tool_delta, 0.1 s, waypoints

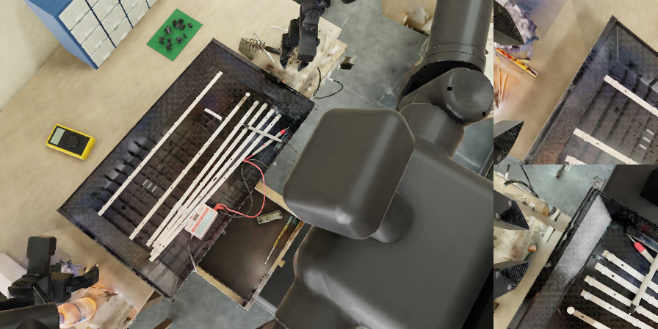R 143 1042 582, -11 98 -17, -99 -9 10, 38. L -443 1008 -33, 2 97 26, 100 0 -8, 90. Camera 1173, 0 97 24, 100 0 0

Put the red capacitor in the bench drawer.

R469519544509500498498 L500499500500500500501
